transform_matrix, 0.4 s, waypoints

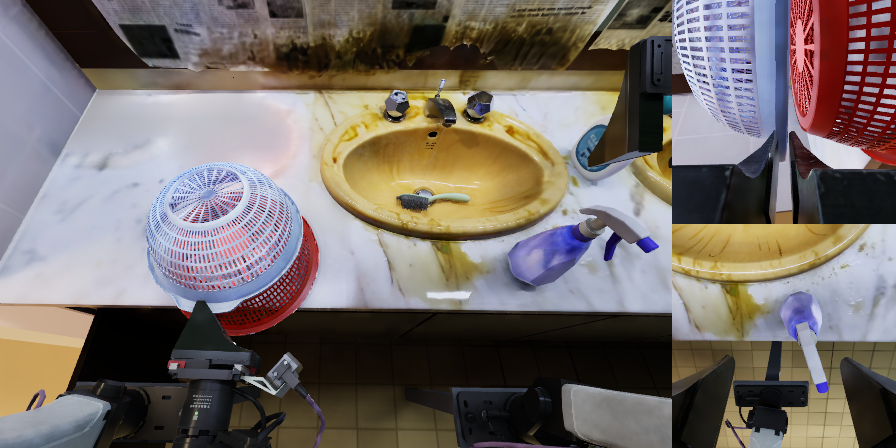R 278 -353 299, 46 0 -89, -1 -100 -1, 87. L 134 173 123, 99 -2 -11, -11 0 -99, 8. Camera 51 -16 558, 46 1 -89, 1 -100 0
right matrix: 0.889 -0.009 0.458 0.278 -0.011 -1.000 0.003 -0.353 0.458 -0.008 -0.889 0.299; gripper: 0.087
left matrix: -0.017 -0.110 0.994 0.134 -1.000 0.004 -0.017 0.173 -0.002 -0.994 -0.110 0.123; gripper: 0.008

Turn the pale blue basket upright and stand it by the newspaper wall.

right matrix: 0.768 -0.457 0.450 0.364 -0.450 -0.884 -0.129 -0.314 0.456 -0.103 -0.884 0.214; gripper: 0.039
left matrix: 0.153 -0.136 0.979 0.172 -0.897 -0.435 0.079 0.208 0.415 -0.890 -0.189 0.180; gripper: 0.000
